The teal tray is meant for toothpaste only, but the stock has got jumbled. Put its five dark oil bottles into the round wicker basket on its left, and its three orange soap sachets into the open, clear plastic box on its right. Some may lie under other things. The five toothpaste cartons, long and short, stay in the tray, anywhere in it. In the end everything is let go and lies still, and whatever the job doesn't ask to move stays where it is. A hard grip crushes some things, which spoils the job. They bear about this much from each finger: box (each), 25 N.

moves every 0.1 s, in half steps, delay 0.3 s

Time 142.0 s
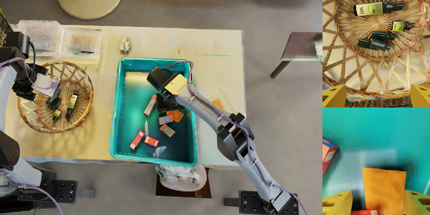C572 R505774339498600507599501515050 L391736342497600505467504406064

R504522499
R500500500500500500500
R500500500
hold
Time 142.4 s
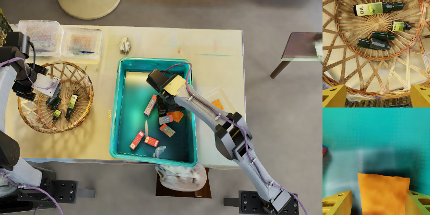C572 R506778338500600505599499515050 L391736342497600505467504406064

hold
R498504502
R500508502
R498508502500500500495
R500508502500500500495
R500508500500500500494
R500508500500500500494
R500508500500500500494
R500508498500500500494
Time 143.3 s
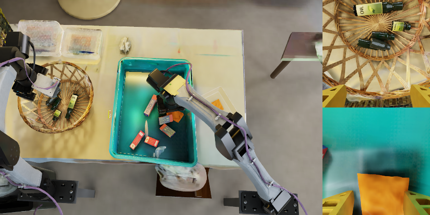C572 R506778338500600505599499515046 L391736342497600505467504406064

R500508498498500500494
R500508498498500500494
R500508498498500500494
R500508498498500500495
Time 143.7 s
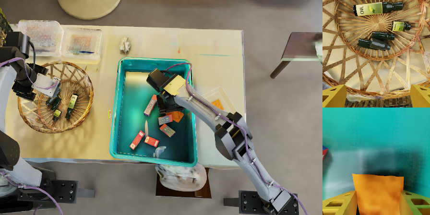C572 R506778338500600505599499515038 L391736342497600505467504406064

R500508498498500500495
R500488500500500502507
R500470502502500502500
R496460511503500505500
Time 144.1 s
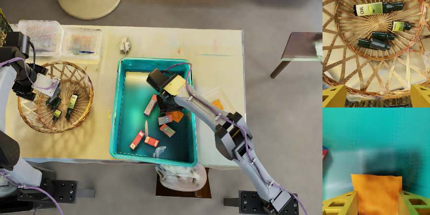C572 R506778338500600505599499515036 L391736342497600505467504406064

R489450524507500507500
R486438530508500510500
R493436525509500508500
R504438511503500505500
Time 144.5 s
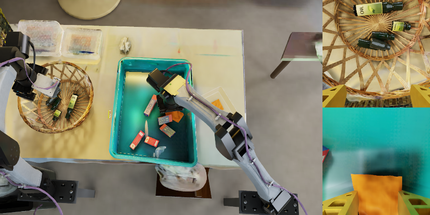C572 R505777339499600506599500515035 L391736342497600505467504406064

R509440504502500502500
R510446500
R509458498
R511466496
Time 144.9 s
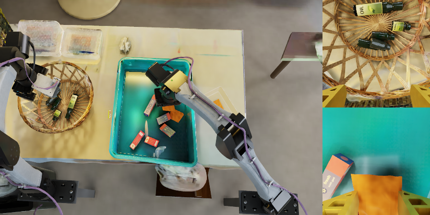C572 R502770344494599512599504515035 L391736342497600505467504406064

R509466498
R506466499
R506466499
R506470499
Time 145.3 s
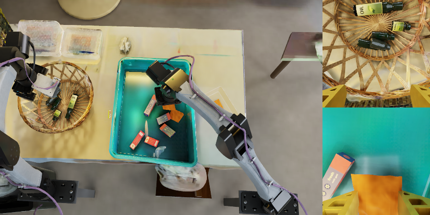C572 R502769344494599512599504515035 L391736342497600505467504406064

R504478499
R500480498
R498480502
R498486500
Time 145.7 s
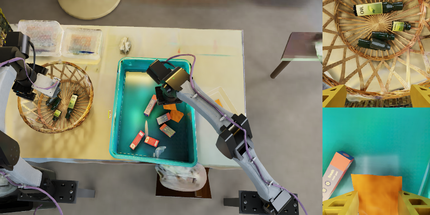C572 R504767344495599511599504515035 L391736342497600505467504406064

R498488502
R496488501
R498488502
R498488502
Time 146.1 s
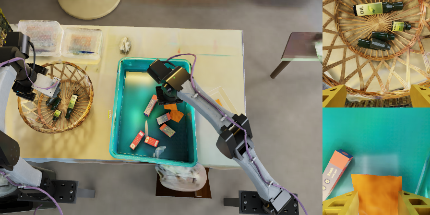C572 R504766344495599511599504515035 L391736342497600505467504406064

R498490502
R498494502
hold
R500506500
R500506500
R498506500
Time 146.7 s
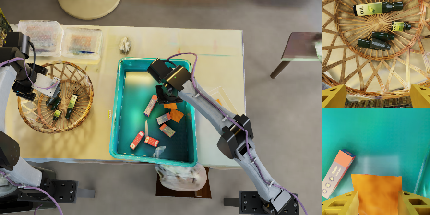C572 R504764344494599512599505515035 L391736342497600505467504406064

R498506500
R498504500
R500504500
R500504500
R508486500498484500500
R517466497498470498500
R527454497498456498500
R536448495498450498500
R543454490496444499500
R545458486496442499500
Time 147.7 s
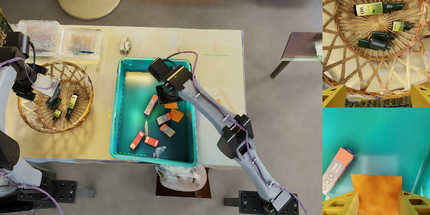C572 R504763344493599512597504523035 L391736342497600505467504406064

R546472482494440497500
R544484482494440497500
R542492482494438497500
R542494482494438499500
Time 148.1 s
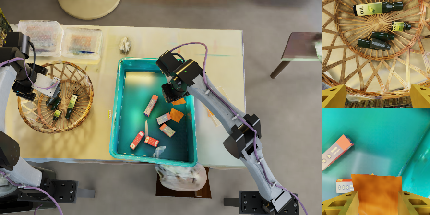C572 R510755344490599510589505546035 L391736342497600505467504406064

R539492487498438502500
R537490489497440504500
R534492490499440506500
R530494491500438508500
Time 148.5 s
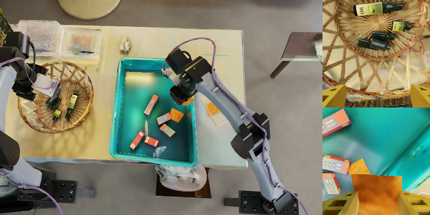C572 R517754343489599505572504569035 L391736342497600505467504406064

R530496490500438508500
R528496493502438511500
R527496495504438511500
R527498495504438513500
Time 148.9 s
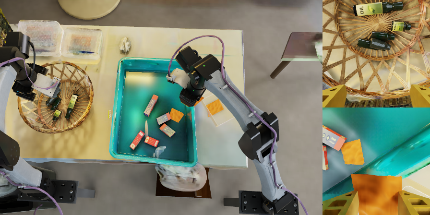C572 R524752341488599500550506586035 L391736342497600505467504406064

R529498495504438513500
R529498495504440513500
R529500495504440513500
R530502493503438515500
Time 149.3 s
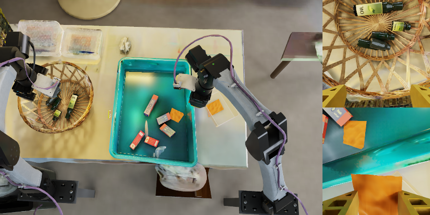C572 R530752340486599496524507597035 L391736342497600505467504406064

R532504492503438515500
R534508490503438515500
R539512489503440515500
R541518489503440517500
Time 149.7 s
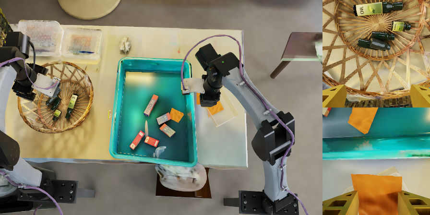C572 R536752340483598493496507600035 L391736342497600505467504406064

R543534490503448517500
R543548490503456515500
R524538492504470513500
R509542498504482511500
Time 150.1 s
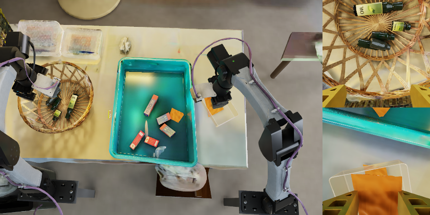C572 R544754338481598489469505595035 L391736342497600505467504406064

R500540502504490509500
R500544500502494509500
R500536500501496506500
R498532502501498506500
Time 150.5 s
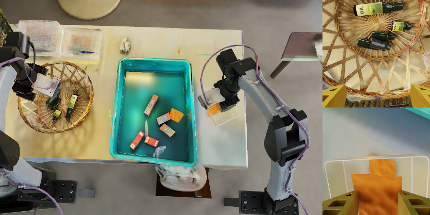C572 R550762337480597486456503590035 L391736342497600505467504406064

R496530499499500506500
R497532495497500506500
R497532495495500505500
R497532495495500505500
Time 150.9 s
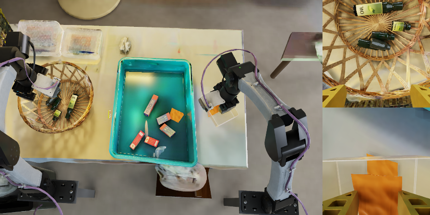C572 R550766337479597488455501589035 L391736342497600505467504406064

R497534493495500505500
R498538489493500503500
R498534489491500502500
R498528491491500502514
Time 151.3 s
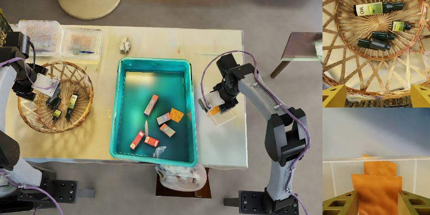C572 R550768338479597490454499589035 L391736342497600505467504406064

R498526489491500502508
R498526489491500502500
R498526489491500502500
R500526488491500502500
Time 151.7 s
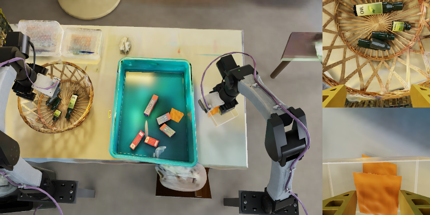C572 R550769338478597490454499589046 L391736342497600505467504406064

R500524490492500500500
R501518492492500500500
R501508496
hold
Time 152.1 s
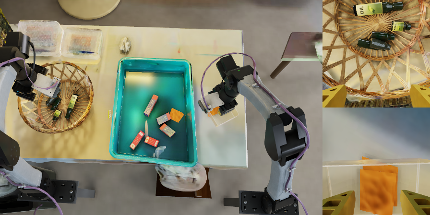C572 R550771338477597489454499589044 L391736342497600505467504406064

R500496500
R500496500
R500496500
R500496500
